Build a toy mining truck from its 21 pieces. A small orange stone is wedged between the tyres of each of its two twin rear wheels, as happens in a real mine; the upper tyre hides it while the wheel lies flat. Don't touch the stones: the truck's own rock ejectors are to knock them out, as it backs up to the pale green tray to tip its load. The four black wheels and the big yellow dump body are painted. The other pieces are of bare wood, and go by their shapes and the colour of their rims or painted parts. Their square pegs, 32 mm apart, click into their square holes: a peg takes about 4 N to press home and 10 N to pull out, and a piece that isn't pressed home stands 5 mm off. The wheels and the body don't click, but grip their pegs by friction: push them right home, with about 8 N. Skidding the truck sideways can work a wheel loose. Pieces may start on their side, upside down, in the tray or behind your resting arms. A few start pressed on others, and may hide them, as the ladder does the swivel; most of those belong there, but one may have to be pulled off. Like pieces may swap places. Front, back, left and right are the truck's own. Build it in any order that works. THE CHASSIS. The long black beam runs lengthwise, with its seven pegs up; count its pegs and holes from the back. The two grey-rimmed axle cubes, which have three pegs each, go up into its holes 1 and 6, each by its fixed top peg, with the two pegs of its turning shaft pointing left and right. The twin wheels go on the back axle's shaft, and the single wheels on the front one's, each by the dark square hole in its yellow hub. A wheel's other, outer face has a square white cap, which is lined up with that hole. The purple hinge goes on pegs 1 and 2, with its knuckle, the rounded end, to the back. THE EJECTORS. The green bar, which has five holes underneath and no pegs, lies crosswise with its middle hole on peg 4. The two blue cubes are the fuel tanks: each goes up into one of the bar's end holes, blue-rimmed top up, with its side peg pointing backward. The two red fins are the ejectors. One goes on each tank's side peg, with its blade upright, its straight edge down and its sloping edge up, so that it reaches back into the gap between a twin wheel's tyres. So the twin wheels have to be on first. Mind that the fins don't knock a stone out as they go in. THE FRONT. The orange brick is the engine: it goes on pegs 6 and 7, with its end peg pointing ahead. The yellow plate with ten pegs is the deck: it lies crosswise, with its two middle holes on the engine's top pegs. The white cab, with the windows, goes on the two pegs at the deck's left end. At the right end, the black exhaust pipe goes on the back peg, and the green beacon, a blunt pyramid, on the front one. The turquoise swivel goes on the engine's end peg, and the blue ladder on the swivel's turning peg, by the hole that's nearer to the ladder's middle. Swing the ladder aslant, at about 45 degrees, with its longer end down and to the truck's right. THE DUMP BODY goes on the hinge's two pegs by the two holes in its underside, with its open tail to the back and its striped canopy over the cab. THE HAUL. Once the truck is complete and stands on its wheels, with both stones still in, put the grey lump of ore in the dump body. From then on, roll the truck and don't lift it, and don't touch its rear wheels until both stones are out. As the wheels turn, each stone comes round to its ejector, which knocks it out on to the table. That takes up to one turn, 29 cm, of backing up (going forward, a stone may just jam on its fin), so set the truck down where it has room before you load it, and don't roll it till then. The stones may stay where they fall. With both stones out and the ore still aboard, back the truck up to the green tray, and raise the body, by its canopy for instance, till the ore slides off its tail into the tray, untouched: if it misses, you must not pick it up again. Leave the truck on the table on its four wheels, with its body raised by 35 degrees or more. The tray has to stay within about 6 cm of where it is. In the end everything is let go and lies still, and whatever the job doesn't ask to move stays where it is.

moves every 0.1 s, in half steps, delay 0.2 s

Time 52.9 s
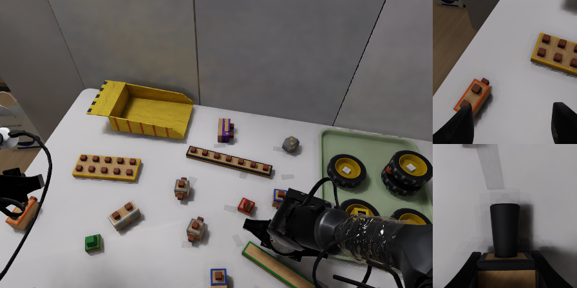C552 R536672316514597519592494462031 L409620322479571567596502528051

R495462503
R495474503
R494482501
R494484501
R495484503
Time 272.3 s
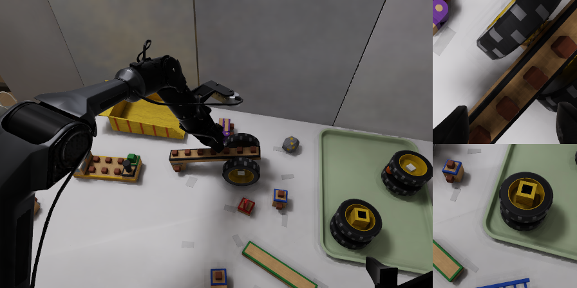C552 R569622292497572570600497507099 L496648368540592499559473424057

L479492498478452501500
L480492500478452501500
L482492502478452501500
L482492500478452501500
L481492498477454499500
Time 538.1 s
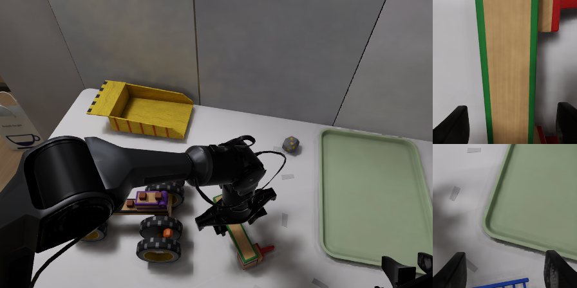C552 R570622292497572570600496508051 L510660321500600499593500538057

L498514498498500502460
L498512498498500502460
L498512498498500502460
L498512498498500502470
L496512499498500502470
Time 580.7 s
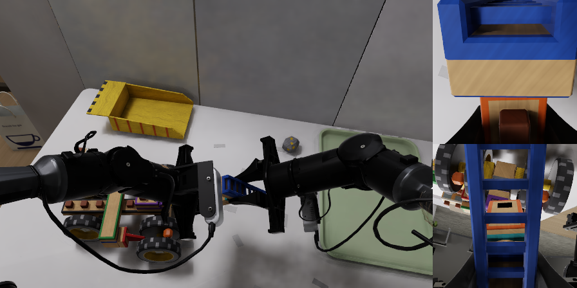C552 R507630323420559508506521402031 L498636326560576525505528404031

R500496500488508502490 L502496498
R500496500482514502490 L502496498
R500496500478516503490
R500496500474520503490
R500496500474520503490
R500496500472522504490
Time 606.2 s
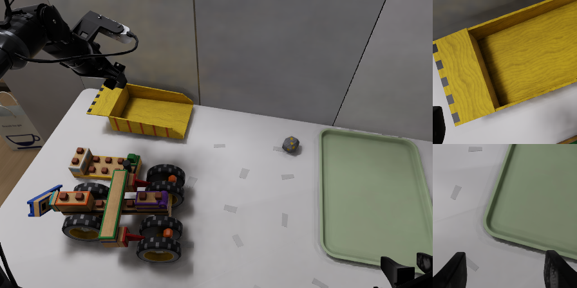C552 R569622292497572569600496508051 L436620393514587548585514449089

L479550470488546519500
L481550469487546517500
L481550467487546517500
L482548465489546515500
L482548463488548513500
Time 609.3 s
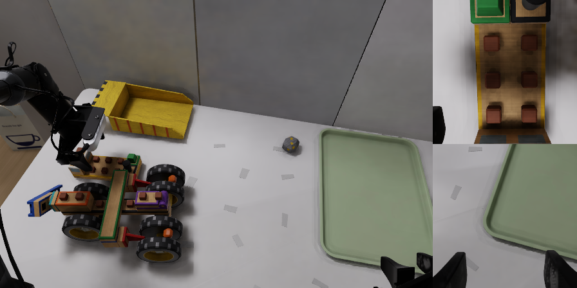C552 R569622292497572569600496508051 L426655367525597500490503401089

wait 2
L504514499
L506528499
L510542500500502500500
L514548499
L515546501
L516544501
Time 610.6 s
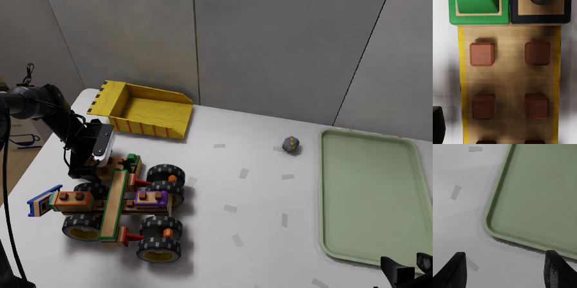C552 R569622292497572569600496508051 L428668367525597500490502401089

L506504499
L506500499500502500460
L506500499500502500460
L506498501500502500460
L506500501500502500460
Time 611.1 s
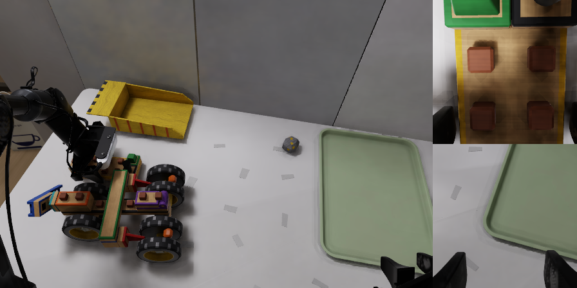C552 R569622292497572569600496508051 L428670367525597500490503401069

L506500499500502500460
L506498499500502500460
L506488499
L506480499
L508464498
L508450498
L506442501
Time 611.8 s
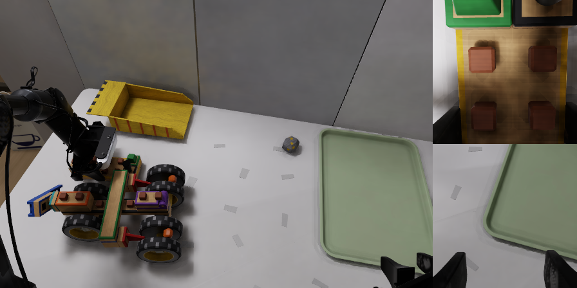C552 R569622292497572569600496508051 L428670366525597500490502401063

L503440504
L501456506
L501468506
L501478506
L501480504
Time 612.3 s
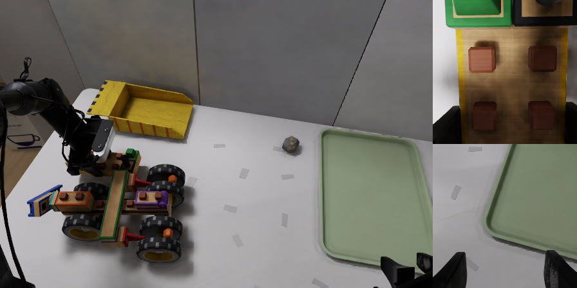C552 R569622292497572569600496508051 L429663366526597499489501401063

L501480506
L501480506
L501480506
L501480506
L501480506
L503484504
L503490504
L500496502
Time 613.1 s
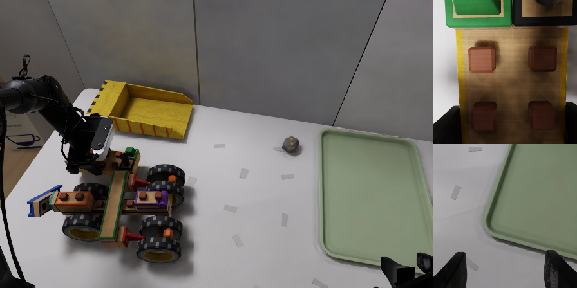C552 R569622292497572569600496508051 L429662366525597499489502401063

hold
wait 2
L500484500500496502490
L498472498502492502490
L498456498503482504490
L497450496505474503490
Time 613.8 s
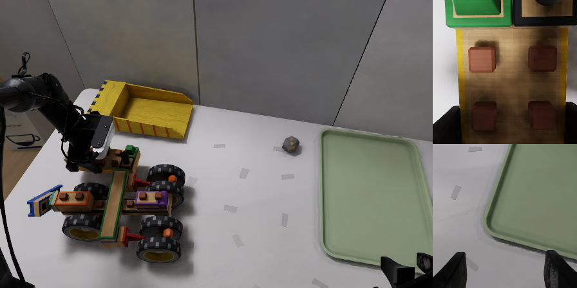C552 R569622292497572569600496508051 L429660366525597500489502401063

L498444492503464505490
L497442486503460505490
L496444482503456504490
L496446480503454504490
L495450478502452502490
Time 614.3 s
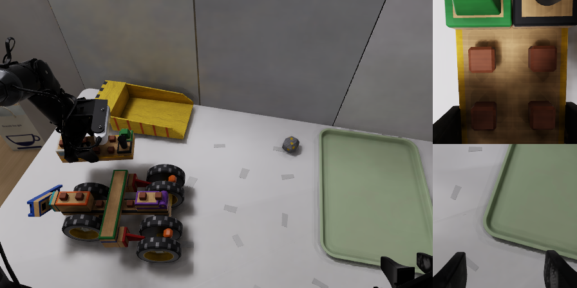C552 R569622292497572569600496508051 L428647366520598509511507401063

L497452476502452502490
L496456472504452499490
L496460472504452499490
L494464471504452499490
L494466471504452497490
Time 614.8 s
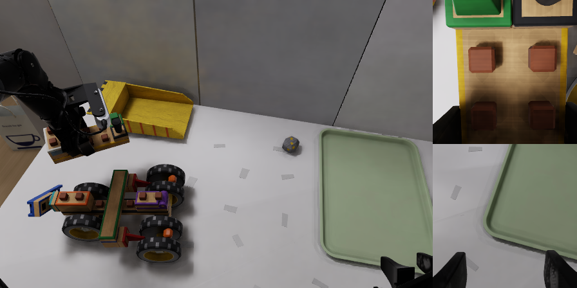C552 R569622292497572569600496508051 L427636361514597518543510410063

L493472469504452497490
L495474466503452495490
L494480462501452496490
L494482462501454496490
L492488461501454496490
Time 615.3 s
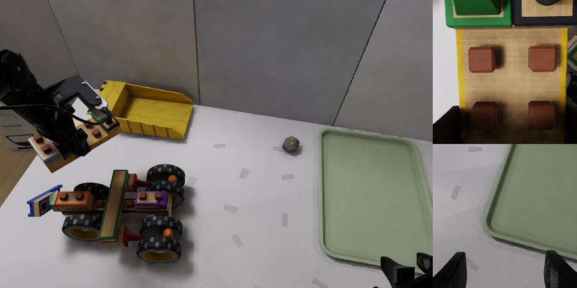C552 R569622292497572569600496508051 L427629354509597523568511427063

L491490459503454493490
L491496455503452493490
L491498455501452494490
L491504455501452494490
L491506455501454494490
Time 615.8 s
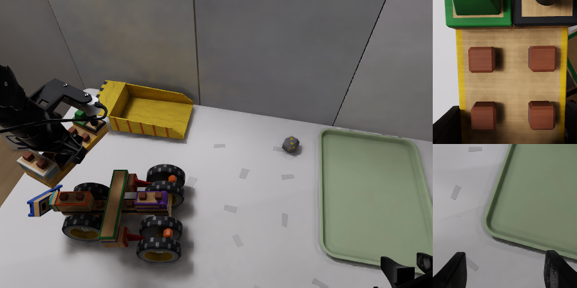C552 R569622292497572569600496508051 L426625344504597526588508453063

L490512453501456494490
L489514455499458496490
L492520461499464496490
L493522467499470496490
L494518479500480498490
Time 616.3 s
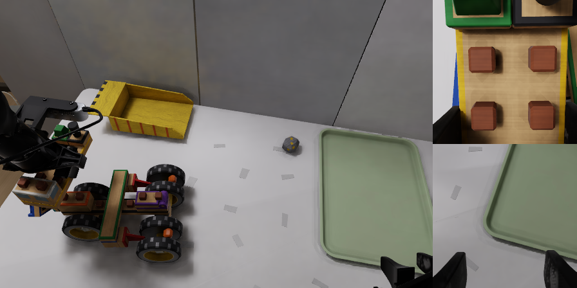C552 R569622292497572569600496508051 L424626333500597526599504484063

L498520490502488500490
L500522498502494500490
L502522502
L501520506504498501490
L501518506
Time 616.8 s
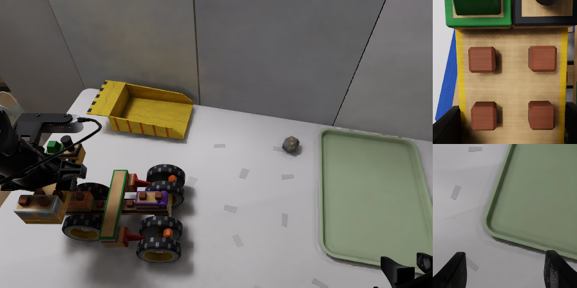C552 R569622292497572569600496508051 L424630327498597523600502499063

L502518508
L502518508504498501490
L502516508
L502512508
L500508508
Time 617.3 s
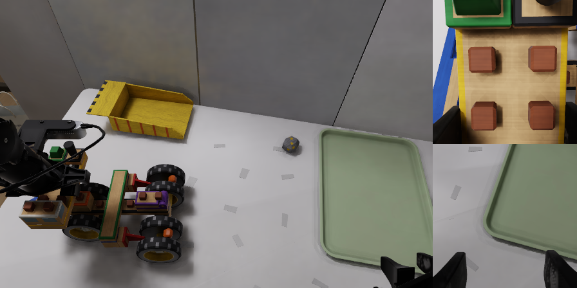C552 R569622292497572569600496508051 L425633326498597523600502500063

L500506508
L500506508
L500506508
L500506508
L498504509
L498504509
L499504506
L499504506
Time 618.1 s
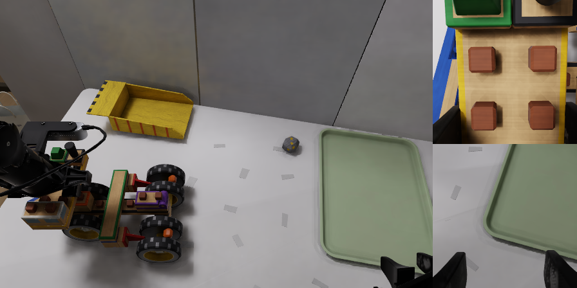C552 R569622292497572569600496508051 L425634327497597524600503501063

L499504506
L499504506
L499504506
L499504504
L499504504
L498504502
L500504500
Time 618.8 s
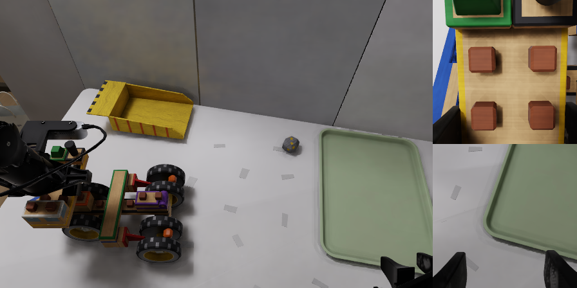C552 R569622292497572569600496508051 L425634327497597525600503501063

L500504500
L500504500
L500504500
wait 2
L502510502
L504516501
L506516501
L504516501
L504518501
L502516502
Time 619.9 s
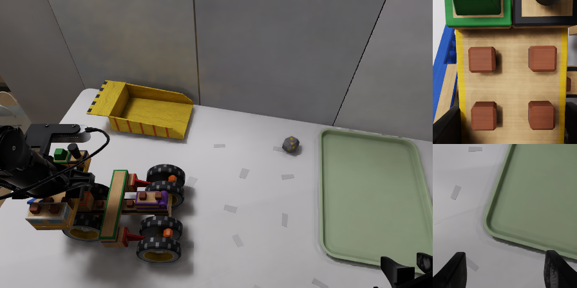C552 R569622292497572569600496508051 L425636327497597525600503500063

L500514502
L500514502
L500510502
L500506500
hold
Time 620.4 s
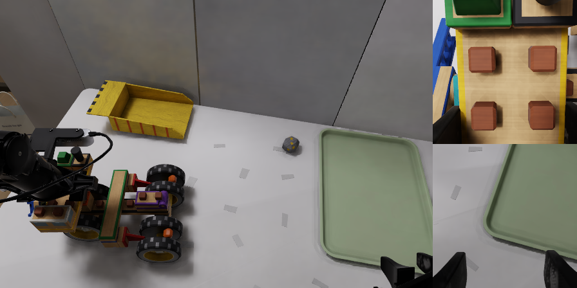C552 R569622292497572569600496508051 L426639327497597525600503501063

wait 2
L500500502
hold
L500502502
L500504502
L500508502
L500510500
L500510500
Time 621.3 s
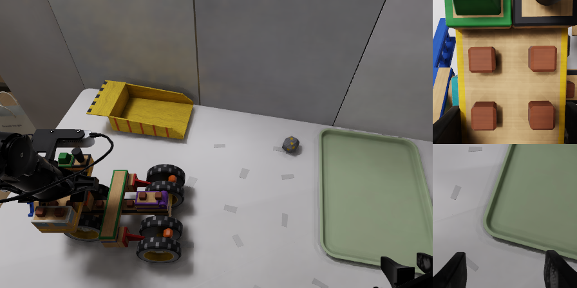C552 R569622292497572569600496508051 L426640328497597525600503501063

L500508500
L500506500
hold
hold
hold
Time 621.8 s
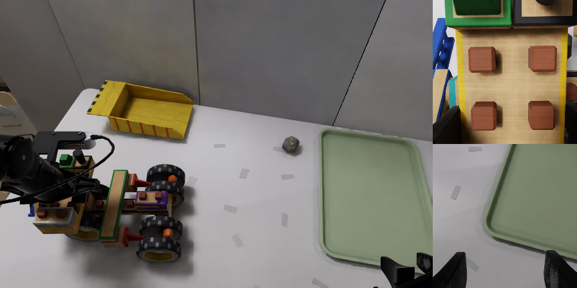C552 R569622292497572569600496508051 L426641328497597525600503501063

L500506498
L499508496
L499510494498500498490
L499512494
L500514492
L500516490494500499490
L499516488494500499490
L499518486494500499490
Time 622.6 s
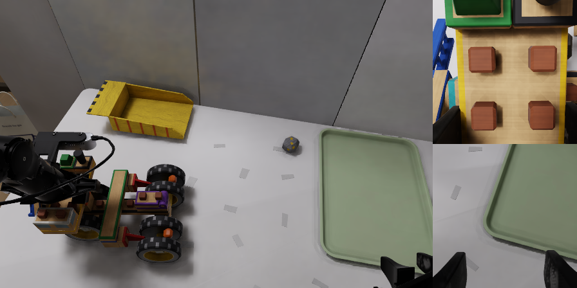C552 R569622292497572569600496508051 L426642328497597525600503500063

L499520486492500500490
L499522484492500500490
L498522482490500500490
L498524482490500500490
L498524480490498500490
L498524480490500500490
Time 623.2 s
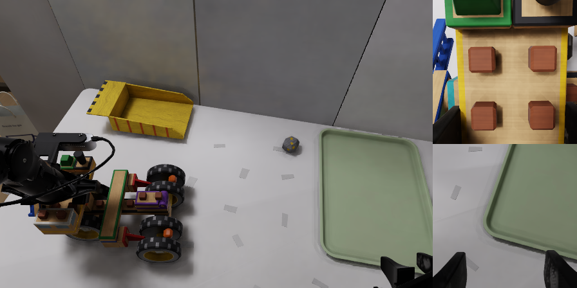C552 R569622292497572569600496508051 L426642328497597526600503500063

L498524480490500500490
L498520480490500500490
L498520480490500500490
L498520480490500502490
L498520480490500502490
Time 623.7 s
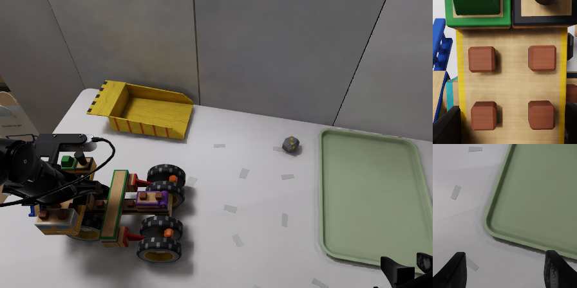C552 R569622292497572569600496508051 L426643328497597526600503500063

L498520480490498500490
L496520480490498500490
L496520480490498500490
L496520480490498500490
L498520480490500500490
L498520480490500500490
L498520480490500500490
L498520480490500502490
L498520480490500502490
L498520480490498500490
L496520480490498500490
L496520480490498500490
L498508490496500501490
L500498498500500500490
L500500498500500500514
L497504496498500500510
L497504495496500501507
L497504495
L499504494
L499502494
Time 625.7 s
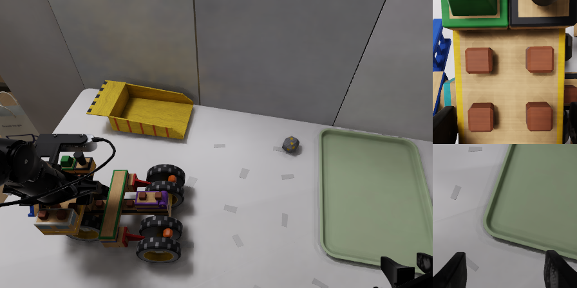C552 R569622292497572569600496508051 L426643328497597526600503500073

L499502494
L499502494
L499502494
L499502494
L499502494
L499502494
L499502496
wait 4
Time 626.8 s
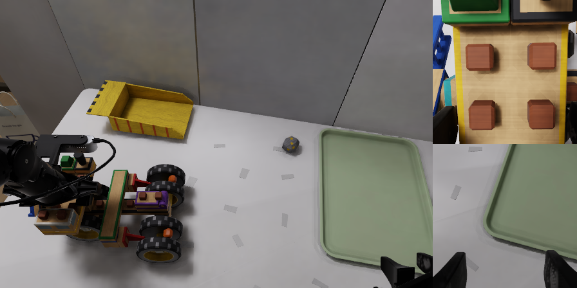C552 R569622292497572569600496508051 L426643327497597524600503500072

L500484500
L500470500
L502442508502504500500
L503420514506506499500
L511414541508520500500
L519422561511532502500
L524436575511542504500
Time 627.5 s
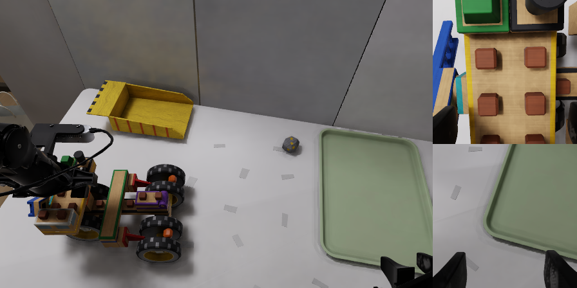C552 R569622292497572569600496508051 L426637328497597523600504499072

L527452578507544505500
L519470551505532503500
L519476551505532503461
L523476559505538503461
L525474570505544503477
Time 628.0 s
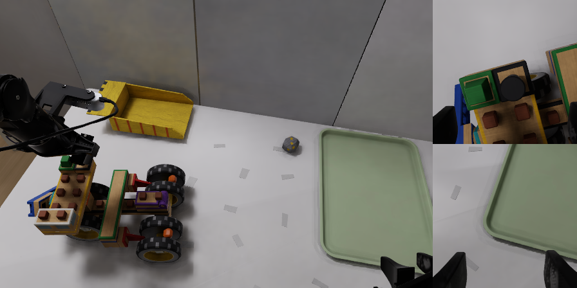C552 R569622292497572569600496508051 L429625342500596529596508475072

L527474572505548505500
L527480570505548505500
L527486568505548505500
L526492566505548505500
L528496564505548505500
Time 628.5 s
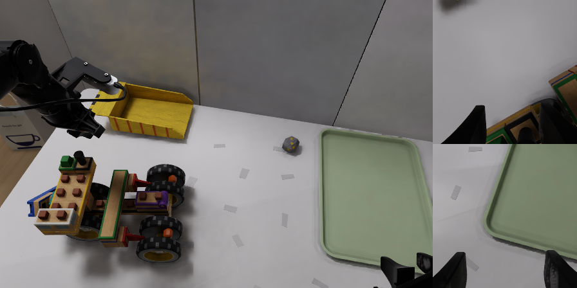C552 R569622292497572569600496508051 L433621357505595530583512446034

L527500562503548505500
L527504560503548504500
L526510556503548504500
L526514554503548504500
L525518552503548504500
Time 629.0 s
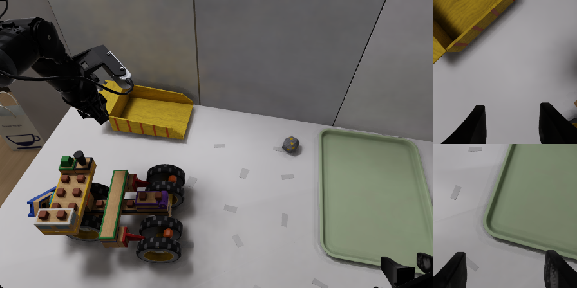C552 R569622292497572569600496508051 L436622370510595529563516424034

L527522550502550502500
L526526546504550501500
L525530542502548502500
L525534540502548502500
L524536538502548500500
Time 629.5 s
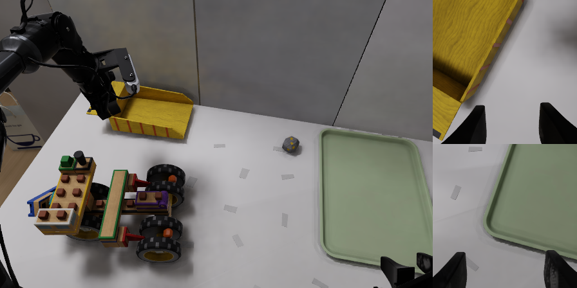C552 R569622292497572569600496508051 L441629382517596524530518406034

L523538532502546498500
L522538528502544498500
L519536523502538498500
L516532517502534498500
L513518512501522496500
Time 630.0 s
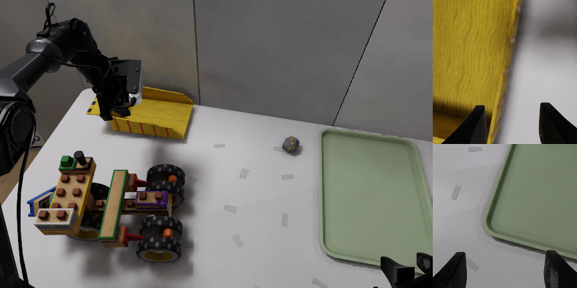C552 R569622292497572569600496508051 L445639390522596518499518402034

L512514508501516496500
L511510506501510496500
L511510506501510496500
L511508506504508497500
L511504506504506497500
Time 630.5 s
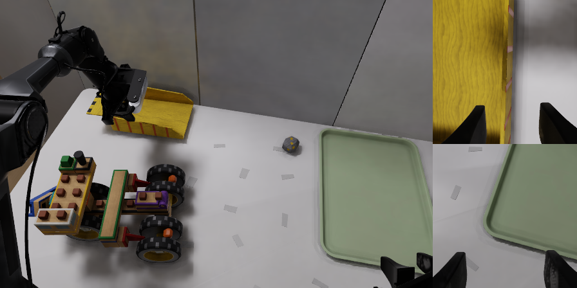C552 R569622292497572569600496508051 L447646392525596513486517402034

L511504506504504497500
L509506506
L511508506503504495500
L511504506
L511498504
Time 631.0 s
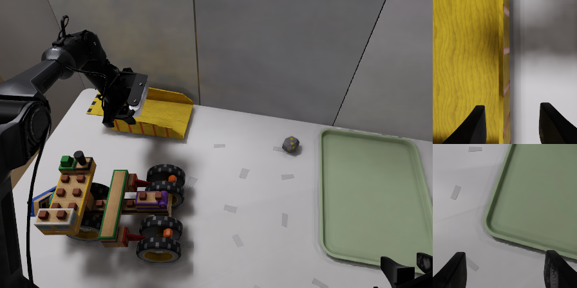C552 R569622292497572569600496508051 L447649392525596512483516403034

L509496502
L509496502
L509496502
L509496502
L509496502
L509496502
L506496501
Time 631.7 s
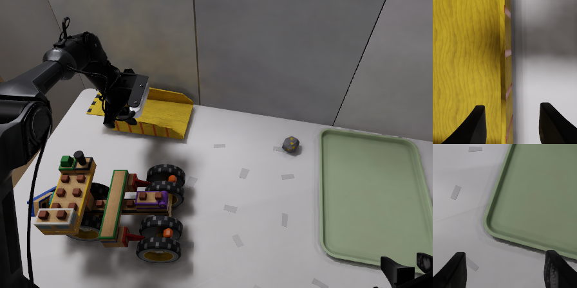C552 R569622292497572569600496508051 L448649392526596512482517403034

L504498499
hold
L502496500
L502496500
L502496500
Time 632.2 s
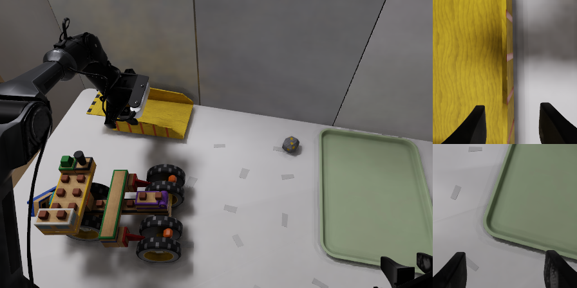C552 R569622292497572569600496508051 L448650392527595512482518403034

L502496502
L502496500
L502496500
L502496500
L502496500
L507510503
L509524506
L514538507
L518548506
L516548507
L516544507
L511536506
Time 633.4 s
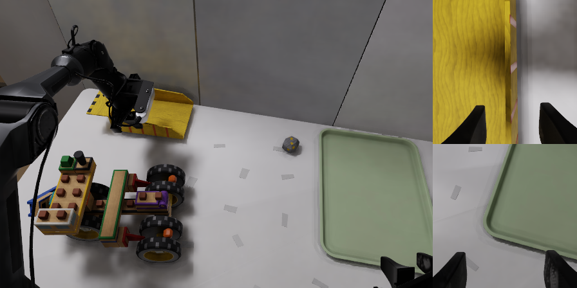C552 R569622292497572569600496508051 L451655393527595513482518403034

L509532504
L507526503
L504520501
L504512501
L502506500
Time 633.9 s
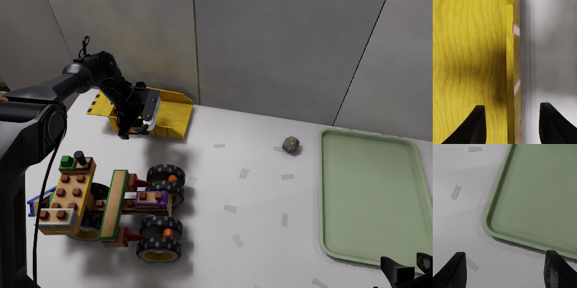C552 R569622292497572569600496508051 L453662394527595513482518403034

L500504500
hold
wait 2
L500504500498500500466
L500502500498500500466
L500500500500500500481
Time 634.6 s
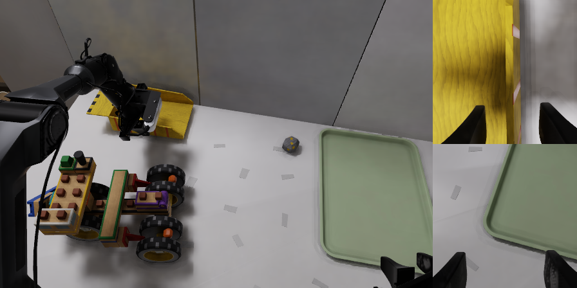C552 R569622292497572569600496508051 L453663394527595513482518403027

L501494504
L499490506
L499490504
L499480504
L498472502
L498458502
L499442504
L497434505
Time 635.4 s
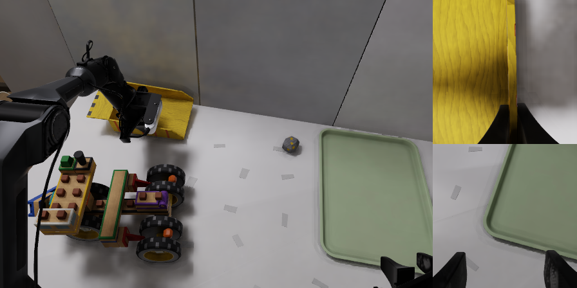C552 R569622292497572569600496508051 L453665393527596511482516403004

L498428509506498501497
L496442511506498501497
L496456511506498501497
L496466511506498501497
L496470511506500501497
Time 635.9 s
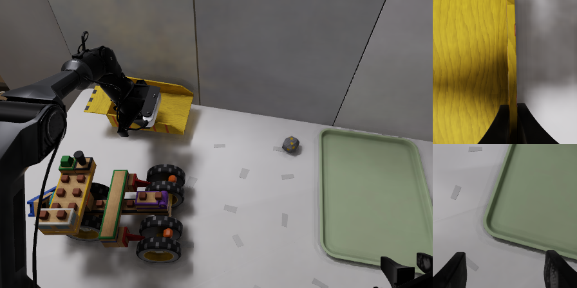C552 R569622292497572569600496508051 L454658393528596510482515403004

L496470511506500501497
L496470511506500501497
L496472509507500503497
L496474509507500503497
L496474511506498501497
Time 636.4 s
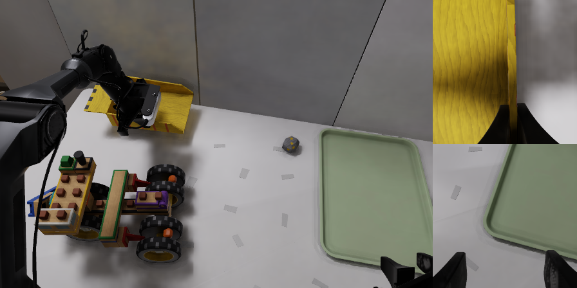C552 R569622292497572569600496508051 L454658393528596510482515403004

L496472511506498501497
L498472511506498501497
L498472511506500501497
L498472511506500501497
L498472511506500501497
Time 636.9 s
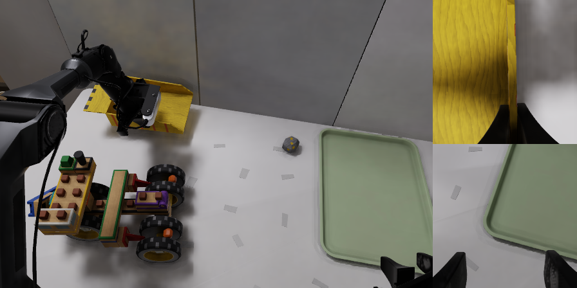C552 R569622292497572569600496508051 L453658393527596510482515403004

L498474509506500501497
L498474509506500501497
L496474509506500501497
L496474509506500501497
L502474498502500502497
L507476486498500500497
L518454468498498500497
L527434453498496500497
L533412436500494500497
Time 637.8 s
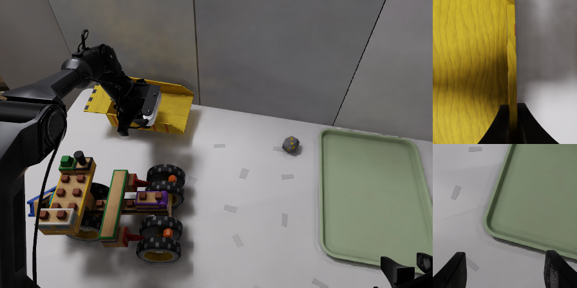C552 R569622292497572569600496508051 L454657392527596508482513402004

L537402423500494502497
L536404411498492502497
L533408403498492502497
L523422407498492502497
L515434415500492502497
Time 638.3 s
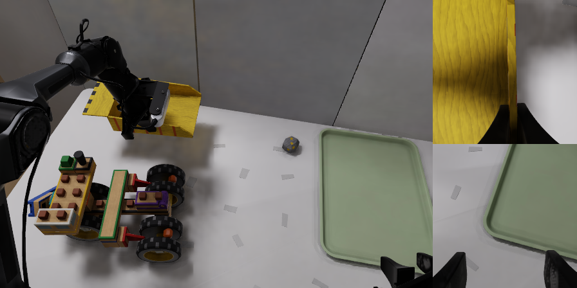C552 R569622292497572569600496508051 L462643376527596506486510401004

L509442425500492502497
L505448425500492502497
L502452424500494502497
L502454424500494502497
L500458420501494504497
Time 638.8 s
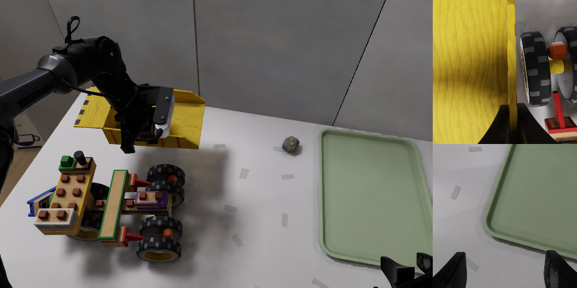C552 R569622292497572569600496508051 L466633358525597504490507401004

L495462419501494504497
L493464420500494502497
L489468419500492502497
L487472419500492502497
L486478433500494502497
